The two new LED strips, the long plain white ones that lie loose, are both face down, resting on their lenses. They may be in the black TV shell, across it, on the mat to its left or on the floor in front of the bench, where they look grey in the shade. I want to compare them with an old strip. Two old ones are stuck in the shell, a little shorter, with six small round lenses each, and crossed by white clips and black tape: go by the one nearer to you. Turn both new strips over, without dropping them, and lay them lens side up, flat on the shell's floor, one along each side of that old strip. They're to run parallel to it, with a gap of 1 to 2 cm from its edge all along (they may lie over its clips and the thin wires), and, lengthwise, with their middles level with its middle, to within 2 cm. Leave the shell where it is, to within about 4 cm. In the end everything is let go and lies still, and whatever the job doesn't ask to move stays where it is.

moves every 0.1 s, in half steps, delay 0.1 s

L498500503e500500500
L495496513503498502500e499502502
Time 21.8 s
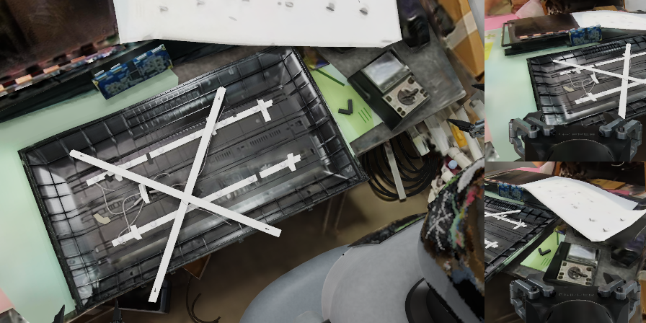C571 R630798393436559549559498581104e671733267 L434800282492559580600500510104e528751204

L489492526506496501500e497502505
L485488542510496503500e495504509
L479486555511494504500e492506509
L476482565514492504500e491506511
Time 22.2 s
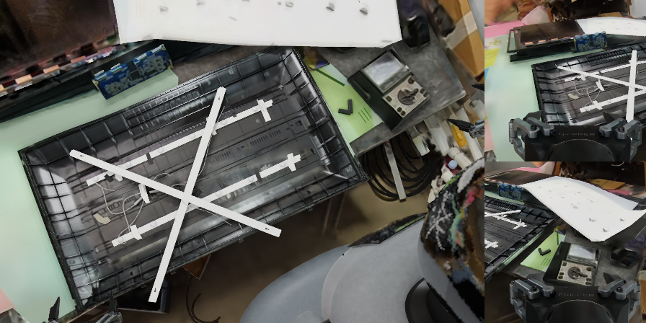C571 R630798393436559549559498581104e671733267 L430799288488555583599502514104e528752205

L475476575517490503500e489508515
L472474581519488504500e488508516
L470470587520486502500e487508518
L471468590521484500500e486510520
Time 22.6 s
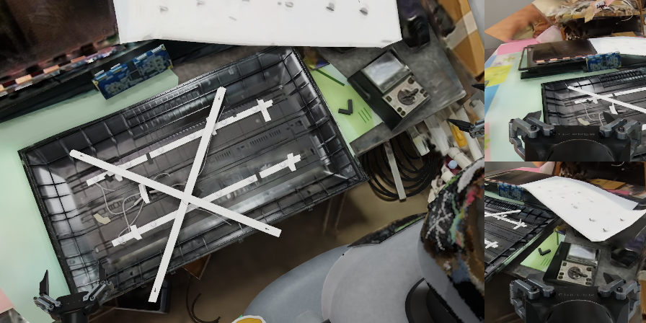C571 R630798393436559549559498581104e671733267 L423792305477542588597502525104e525753209

L472468592521484500500e485510521
L472470592520482498500e481510524
L474470592522480494500e481510524
L478474589520480493500e480510526
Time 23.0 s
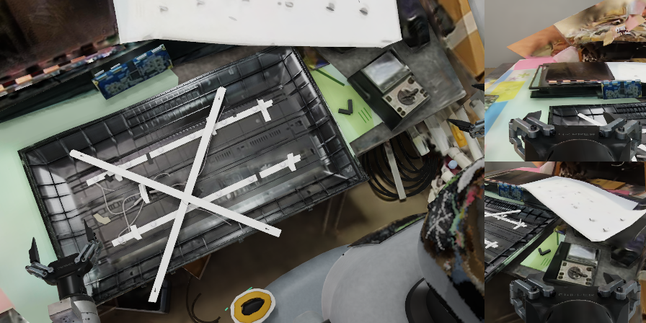C571 R630798393436559549559498581104e671733267 L416786320465530589593497537104e522755213

L483482585518480489500e479510527
L486486584517478487500e478510529
L492494581514478485500e478508529
L501504577510478483500e478508529
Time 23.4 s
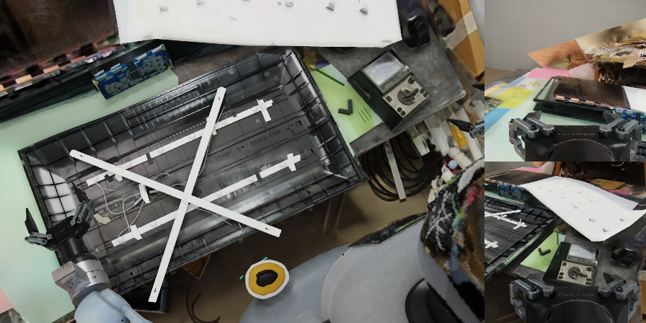C571 R630798393436559549559498581104e671733267 L410782338450522584582482554104e518757219

L509512572507480481500e478508529
L518522568503480479500e477506531
L524528562500480479500e477506531
L536536561497484477500e477504531
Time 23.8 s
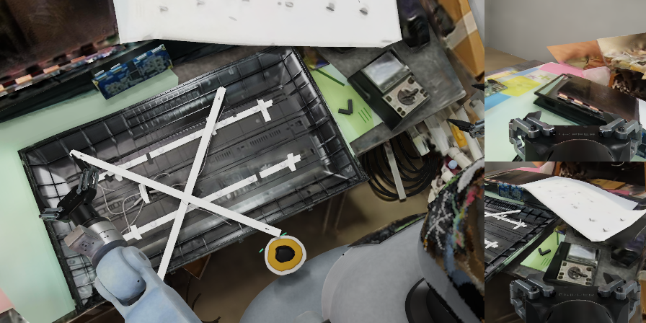C571 R630798393436559549559498581104e671733267 L410785349441527576570471565104e514758224

L544544551493484477500e477504531
L550546545490486478500e478502529
L560550540487488479500e478502529
L563552530484488479500e478502529
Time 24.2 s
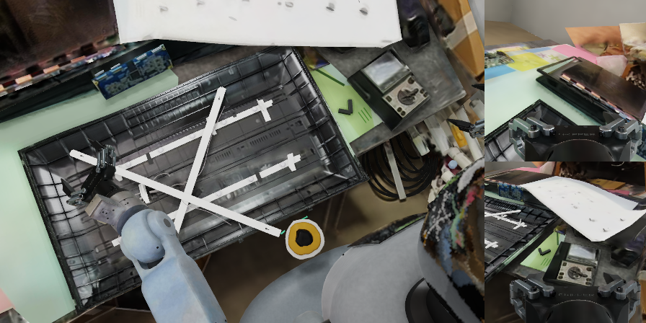C571 R630798393436559549559498581104e671733267 L420796359437544564553464577104e509759231

L569554524482490480500e479500527
L572550516481494482500e479500527
L571546509479494485500e480500526
L570544499478494487500e480498526
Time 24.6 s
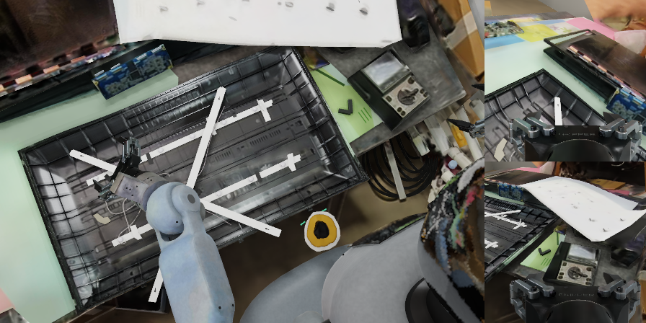C571 R630798393436559549559498581104e671733267 L431806361439559553543468585104e506759236

L569540496477498489500e481498524
L563536488476498490500e482498522
L557528485477498491500e485498521
L553524485479500492500e487498518
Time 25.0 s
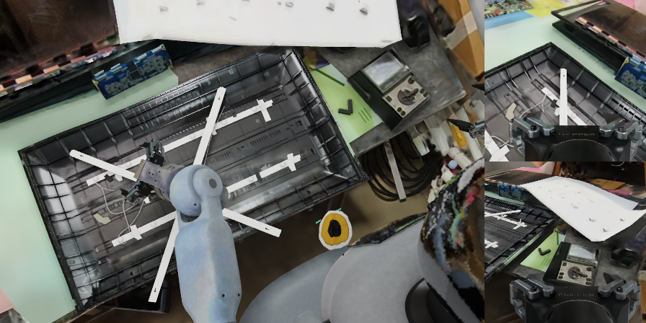C571 R630798393436559549559498581104e671733267 L444815358443572539537480591104e503759240

L547520483481500496500e488498516
L538516483483500497500e487498514
L532512484486500496500e490498513
L521506487488502497500e492498509
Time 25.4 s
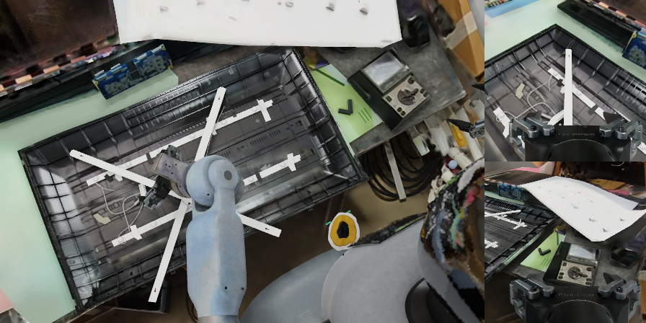C571 R630798393436559549559498581104e671733267 L453819354445579528536491593104e500759243

L518506489491502499500e493498508
L510502494e495498504
L505502499e498500503
hold
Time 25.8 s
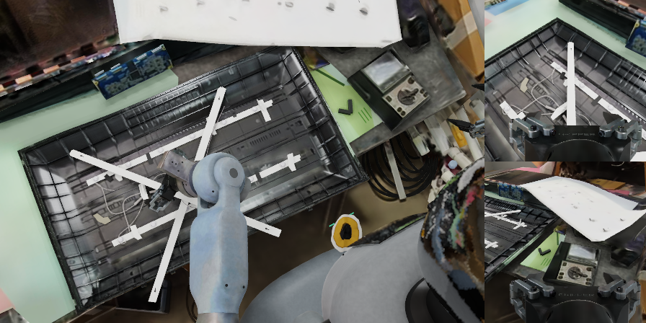C571 R630798393436559549559498581104e671733267 L456820352446580524536496593104e499758244

hold
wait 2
L500514500498500499464
L499528502498500499464
L499534502498500499460
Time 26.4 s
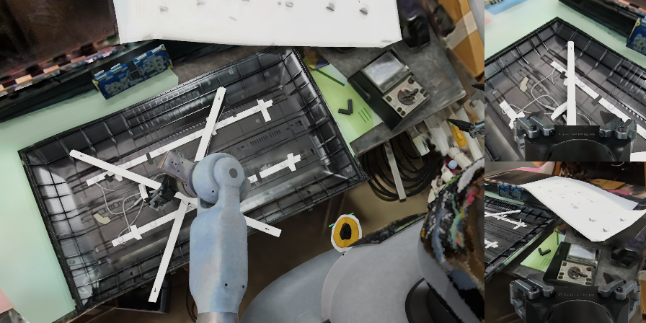C571 R630798393436559549559498581104e671733267 L456823352446581524536496593077e499758244

L500530500500500500463
L500524500500500500474e486496501
L500520500500500500487e483496502
L497514501500502500489
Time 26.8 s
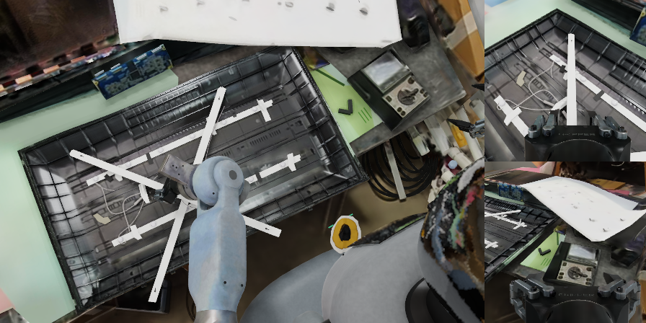C571 R630798393436559549559498581104e671733267 L456827352447581524536496593042e498758245

L500514500500500500492
L500514500498500499494
L500512500
L501510503
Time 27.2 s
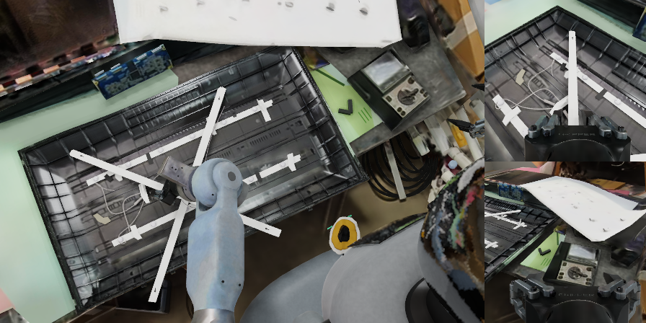C571 R630798393436559549559498581104e671733267 L455830352447581524536496593034e497758245

L502510501e486496504
L503506502500500500467e486496504
L499500502499500502467
L500500500500500500479
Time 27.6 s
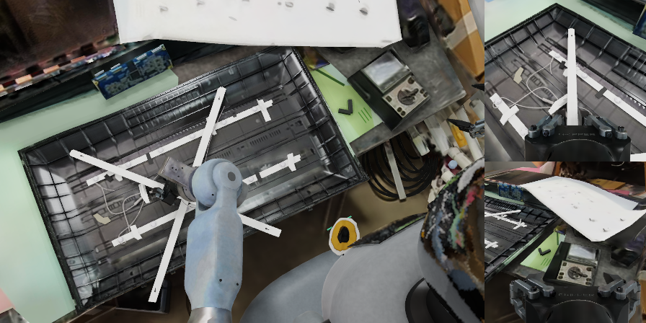C571 R630798393436559549559498581104e671733267 L456831352447581524536496593020e495757245

L500500500500500500483
L500500500500500500483
L500500500500500500483
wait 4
R481500493494498506492 L503472502503500499490
R459500487486494513492 L506442506507502500490
R442500485484492516481 L513428517515504497490
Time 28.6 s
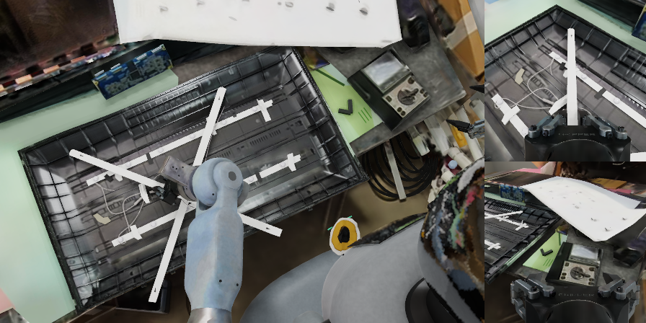C571 R628799392434559546558502581100e671733268 L456828353447581525536495593018e495757244

R439500485483492518485 L521430519521506496490
R443502483481494517490 L524436519521506496490
R440500484481492517485 L526444522526506495490
R433500480479492520488 L531450527531508490490
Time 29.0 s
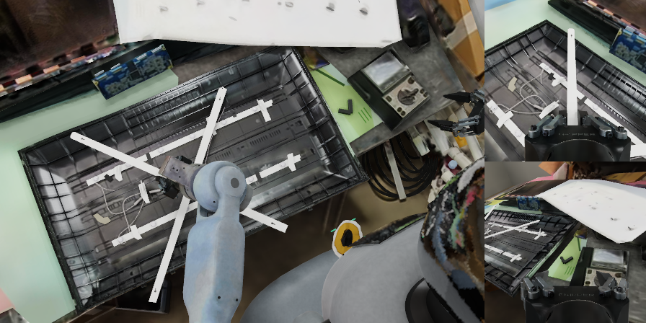C571 R616799388424555535553520583082e671735272 L460814357450578538540481590018e494756238

R451500485485494514491 L522468513520506493490
R451500485483494513485 L521476512520506493490
R439498481478492517487 L527478521528508488490
R448498486485492514491 L518486508519506490490
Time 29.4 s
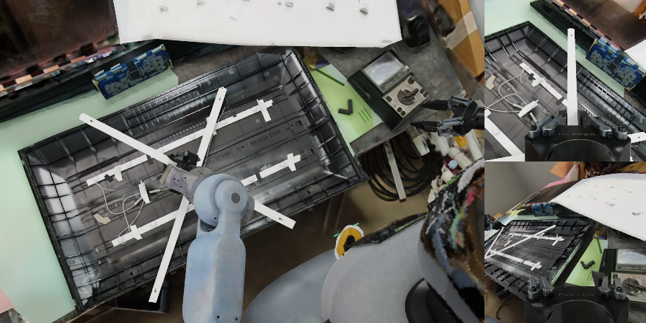C571 R604799384417550524546537581064e670738277 L466807362458572555543463582018e494755231

R451498485485494514486 L520484509519506490490
R438496480480494518487 L529480517528508488490
R449498484485494514491 L521488508519506490490
R450498482483494513495e501504526 L522488506519506490490
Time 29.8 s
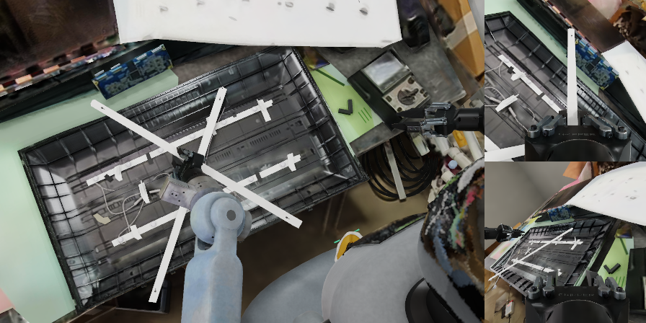C571 R593798381411543514537551578048e668741282 L472804365467565568544446572018e494754223

R440496479479492516500e502504532 L529476517528508488490
R455500483484494512500 L522488506518506492490
R455496483483494513500 L522488506518506492490
R441494477479492516500 L530478515528508488490
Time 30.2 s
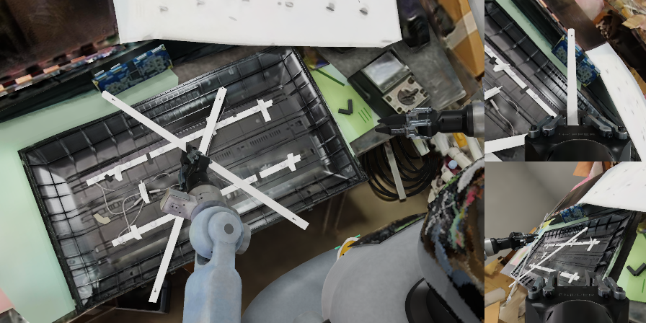C571 R583798377407535505528564572045e667742287 L477799367475555580544433560018e495752217

R450496482486494513500e504500528 L519488507519506490490
R452494483485496514500e508496530 L520492502517506491490
R445496475478492515500 L529480510525508489490
R452498479484494512500 L521490503518506489490
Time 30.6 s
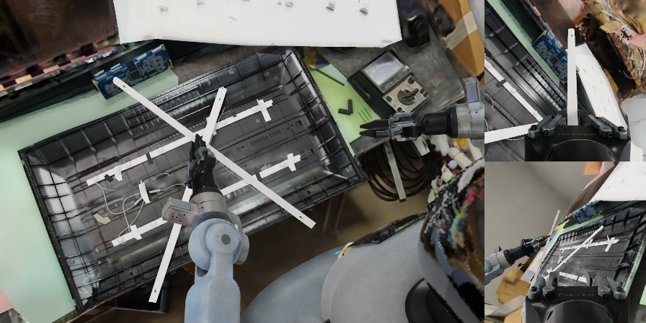C571 R572796373403525497517575564045e667743292 L484794370484541590541420544018e496751213

R452494483484494512500 L520490502518506489490
R441490477479494516500e493504535 L529478510527508490490
R452492483485494514500e504496537 L521490503518504492490
R457502479483492509500 L524492502518506489490
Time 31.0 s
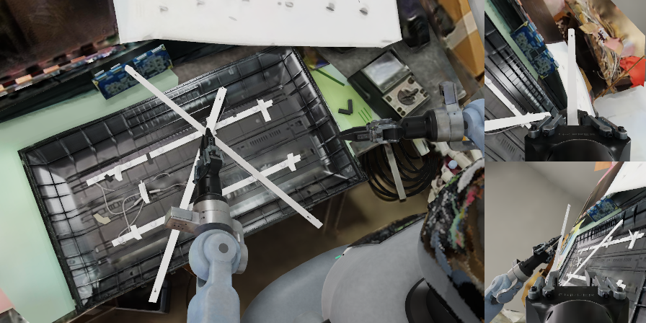C571 R560794368401513489506584553045e663746298 L489790371492526596537411527018e498751211

R443492478479494513500 L534476508526508487490
R451490481483494513500e490504529 L526490503518506489490
R454492480483494513500e495500536 L527490502518506489490
R448496479480492511500 L535478504526508487490
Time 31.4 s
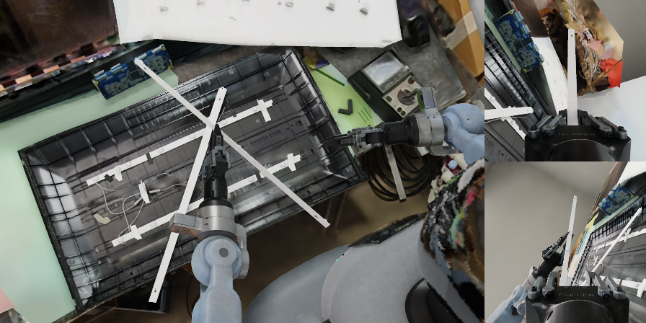C571 R551792364401503485496590543045e661747302 L494786372497512599531406512018e500751211

R452494479482494511500 L530488504518506489490
R459492483485496510500 L524494502514506492490
R462492485485496510500e493500533 L525482505518506492490
R459490483487496511500e496496539 L523488504516506493490
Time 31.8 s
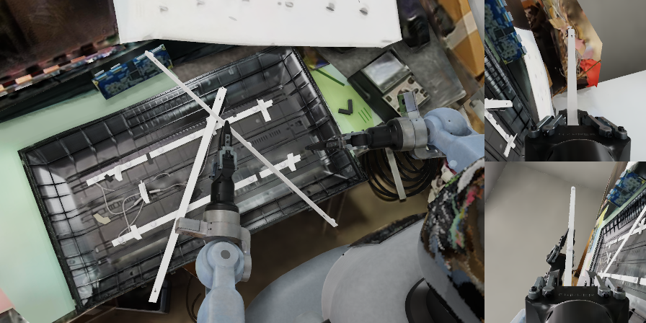C571 R541790360402491482486594530045e656749307 L500781373503495600524403494018e502753213

R471500486491494504500 L521490503513504494490
R483500493494496503500 L511494502507502495490
R484498495494498503500 L511496502505502496490
R484498495494498503500e503490530 L510492503506502497490
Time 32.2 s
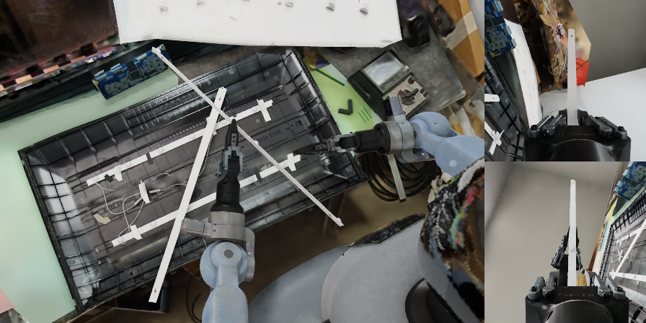C571 R537790358403488479483595525045e655749311 L503779373505489599521403488018e503754214

R482496494495498504500e508486537 L511492504507502495490
R490502494497496501500 L510494503505502496490
R490502494495498501500 L508496502504502498490
R489498496 L508494502506502497490
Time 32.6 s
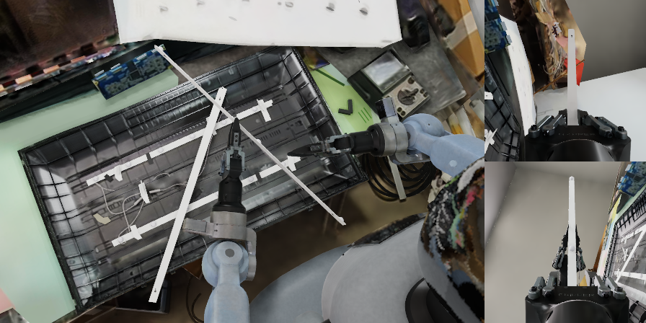C571 R534789357403485479481596521045e656747316 L505778373506484599519403483018e504754215

R487496495496498502500e503490527 L510496503506502497490
R489496496496498502500e507486536 L508498502e492500507
R498504496 L503498502e489498503
R501504498
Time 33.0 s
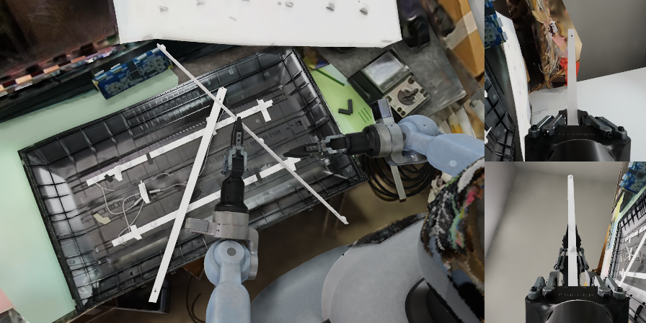C571 R532788356404483478479596519045e656747319 L506777373506481598517403481018e504755216

hold
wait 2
R492502493
R483500485
R479496481
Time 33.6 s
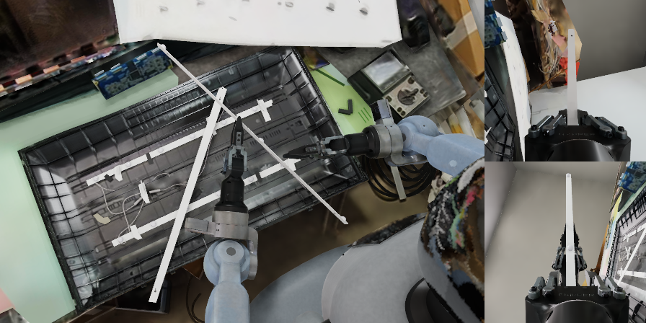C571 R531789356404484478480596519045e656746320 L506777373506481598517403480018e503754217

R486496485e503494515
R491498488e506490522
R491500488
R486496487
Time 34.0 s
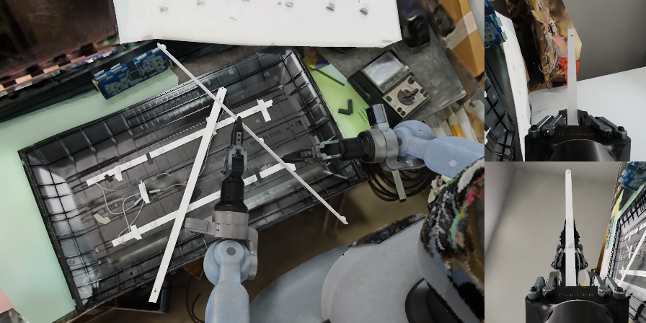C571 R529789353404484478480596518045e656746321 L506777373506481598517403480018e503754217

R486496487
R486496487e498496515
R489498487e501492519
R495500493500498500460
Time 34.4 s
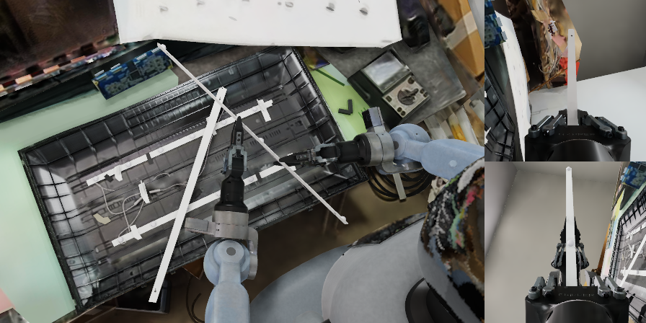C571 R527789352404483479479596518045e656745322 L506777373506481598517403480018e503754217

R498496499499500502460
R500496500499500502467
R498500499500500500483
R498500499500500500483
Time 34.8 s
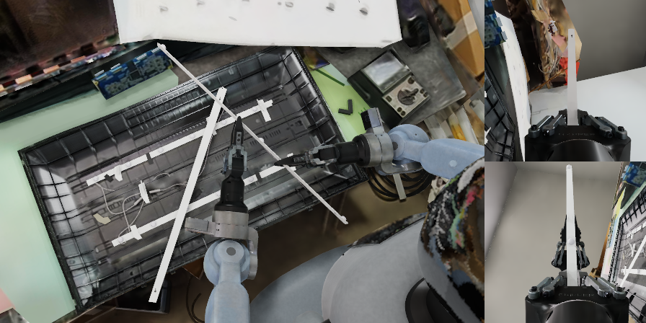C571 R526788351404483478479596518018e656745323 L506777373506481598517403480018e503754217

R500500500500500500483
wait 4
L501500498500502500527
L501500498500502500527
L500500500500500500523
L502502501500500500508
hold
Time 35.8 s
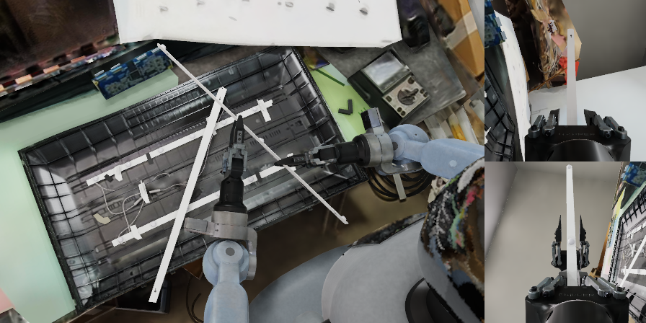C571 R526788351404483478479596518018e656745323 L506777373507481598518404480043e503754216

hold
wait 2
R510500511504498500490 L483504478498502503500
R521502519508496498490 L463508456495504509500
R531508527520492493490 L453522445491508520500
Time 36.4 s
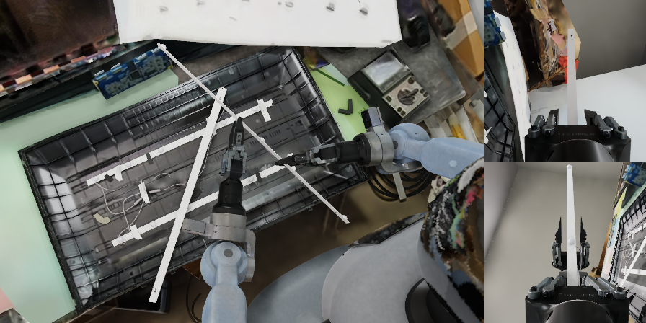C571 R528788352404483477479596520018e656744324 L504777370509482598519404481044e501753215

R533512524529488489490 L459528448486512529500
R531510523532486489490 L464530454484514532500
R528508516532486489490e517464547 L467528458485514533500
R524508514533486491490e514464543 L469530461485514533500
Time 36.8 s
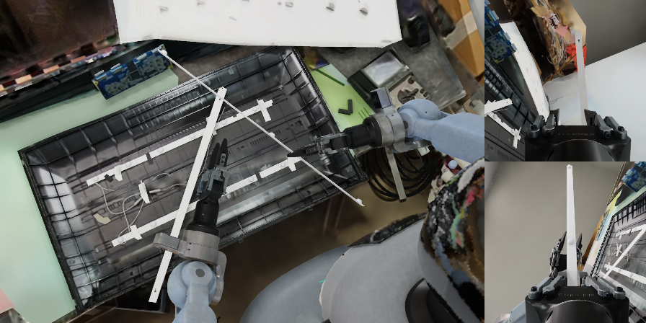C571 R534791357406496467483591537018e659739331 L497783361520494598537408487044e489745207

R525508512534484490490 L469530461484516535500
R524508514531484490490 L471528462485516533500
R524506514533486491490 L473528463484514532500
R522508513533486491490 L474530466484514532500
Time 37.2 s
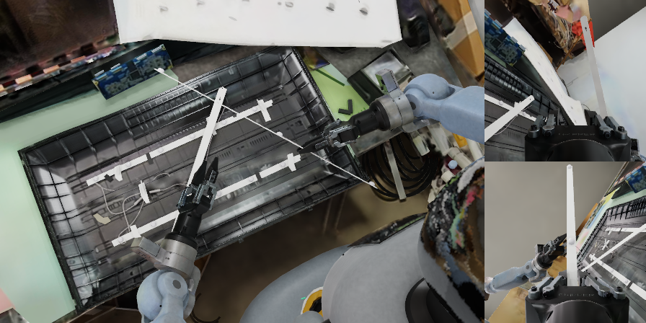C571 R540793360410512458485581556018e662732339 L492790353530511595557418492044e478737203

R522508513531484490490 L476528465485516533500
R522508513531484490490 L476530465485516533500
R522508513533484491490 L478528466485516533500
R524510514533484491490 L478528466484516532500
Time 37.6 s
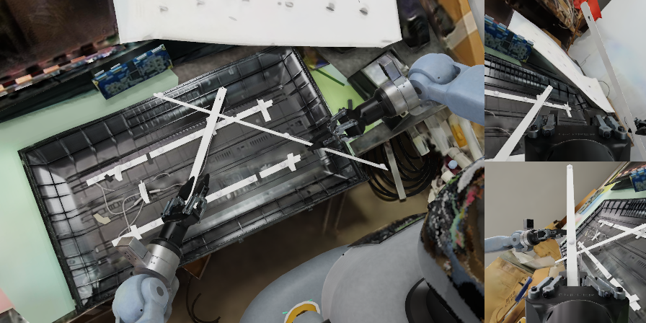C571 R545796364416529454483568572018e664727343 L487797346535529589574433493044e469728202

R521510515531484490490 L479528465484516532500
R523512516531484490490 L476526465486516531500
R521512515533484491490 L477528464486516531500
R524516514533484491490 L476530463484516532500
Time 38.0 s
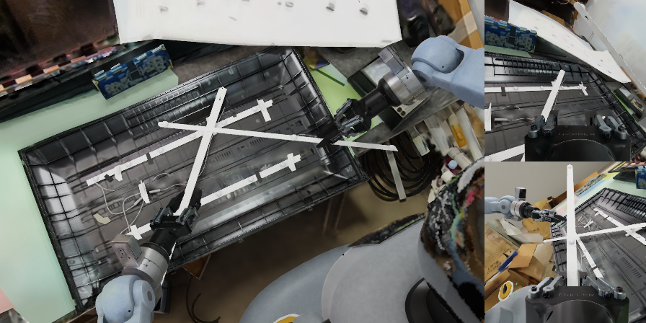C571 R550799367424546453479551584018e666722347 L482803339535547581587452490044e463721201

R524516514533482491490 L477528464484516532500
R525520517533482491490 L476528465485516533500
R524520519533482491490e506492501 L476530463485516533500
R525524517533482491490e508494498 L478528462486514531500
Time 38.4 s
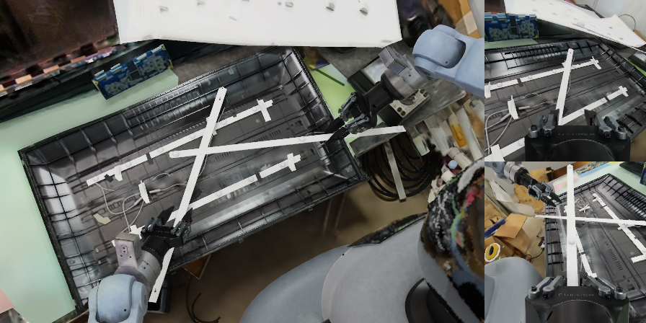C571 R555803371434562458471531591019e668717348 L477811331530564571595472484044e458714201

R520518517529484494490 L481524466487514527500
R516514509518490497490 L490516478490510517500
R512512507515490497490 L488514484494506515500
R514516508519490495490 L491518483495506513500
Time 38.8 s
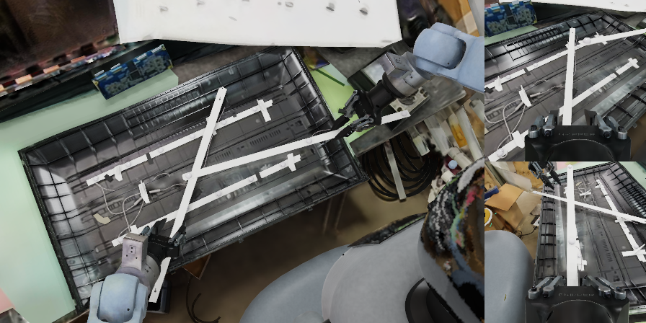C571 R559807375440571464463516592019e669716348 L473816325524574563597487478044e456711202

R514512508516490496490 L491518483494506510500
R511508504513492498490 L491514488494504510500
R507506504508494498490 L492508490498502508500
R506506501506496497490 L499508495498502503500
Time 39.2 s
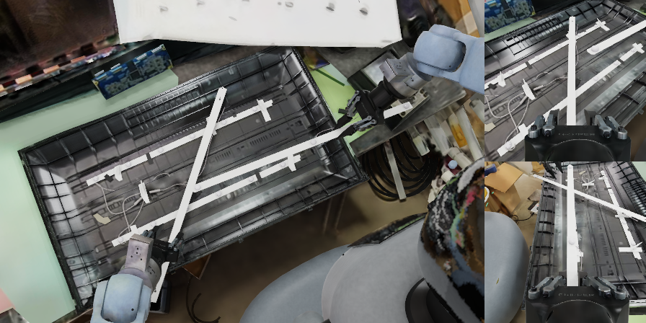C571 R562810377444577469458506590019e670715349 L472819322520578560597494475044e455710202

R505506503508494498490 L497512494
R507506504508494498490 L498512496498502503500
R509506505508496498490 L498512496
R507506504508496498490 L498512499
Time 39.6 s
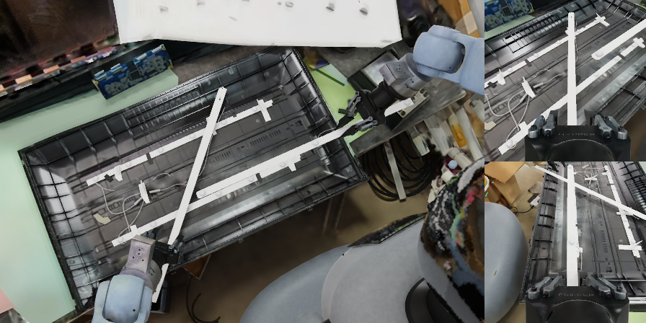C571 R563811378446579471455502589019e670714349 L471821321519579558596496474044e455711202

R504504500505496499490 L497508498
hold
hold
hold
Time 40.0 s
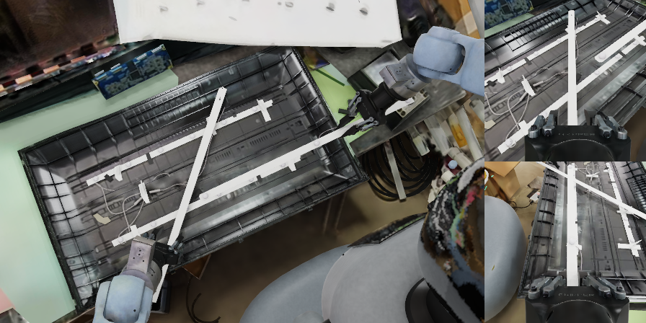C571 R564811378447580472454500589019e670714349 L471822321519579558596496474044e456712203

L499514497
L500526496
L503530495
L502516497
L499512497502500501488
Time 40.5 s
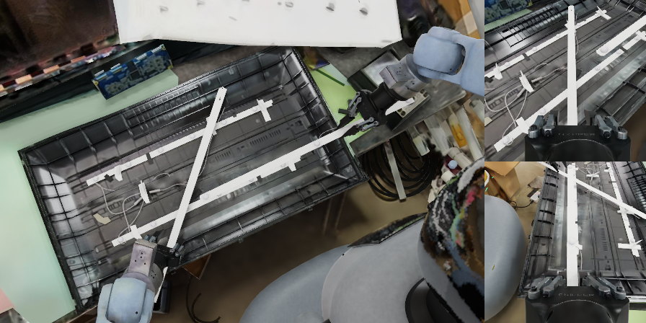C571 R564812378447580472454500589019e670714349 L471826320519579558596496474044e457714203

L500514500502500501488
L502518497500500500491
L501514498
L498512499
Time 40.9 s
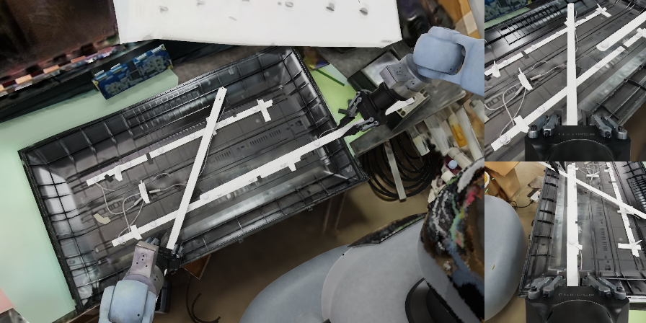C571 R564811378447580472454500589019e670714349 L471829320519579559596497474033e458716203

L500512500
L500512500
L500506500500500500468
L500502500500500500468
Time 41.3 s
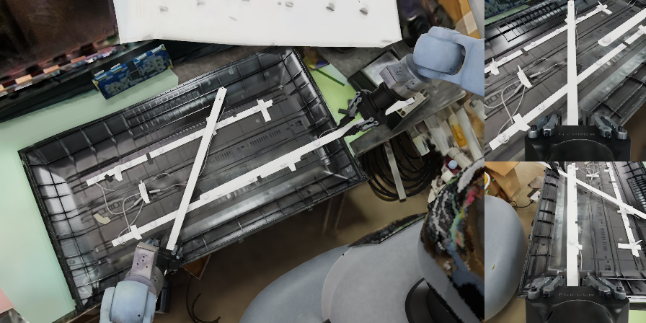C571 R564811378447580472454500589019e670714349 L471831320519579559596497474022e458717204

L502500501500500500479
L502500501500500500484
L502500501500500500484
L502500501500500500484
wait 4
L498472496501500498490
L496442495502502497490
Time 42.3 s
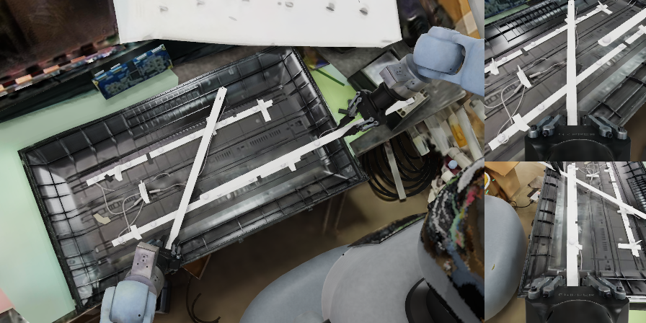C571 R564811378447580472454500589019e670714349 L472830320519578559596496474018e458716203

R494504494501498498490 L488426493509504489490
R490506489501496498490 L488424488516506481490
R486506485499494497490 L482440483512504484490
R467512474500492496490 L487446490512496479490
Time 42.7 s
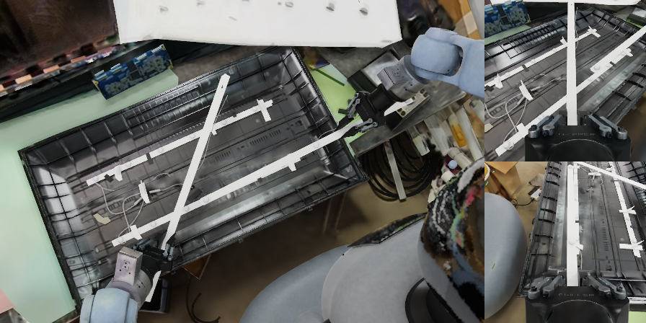C571 R563813377450582472451500587019e668715349 L470815318530571564594488470018e454705200

R446516462501488494490 L499442502514490471490
R455508467499490497490 L497466498507492483490
R453502477 L494476499505494487490
R445506484 L500468504508492482490
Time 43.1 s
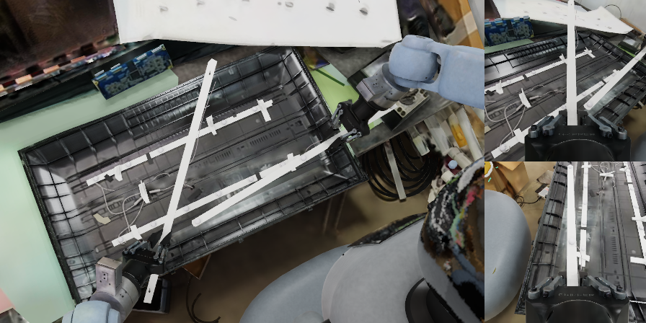C571 R555815372454583470447501585019e663719351 L471807318536562570593476473018e453700199

R426506473500498500490 L495466504509490480490
R428508477 L495466504509488480490
R428508481e452542500 L495468504509488480490
R428510481498500503490e449542496 L496466502509490480490
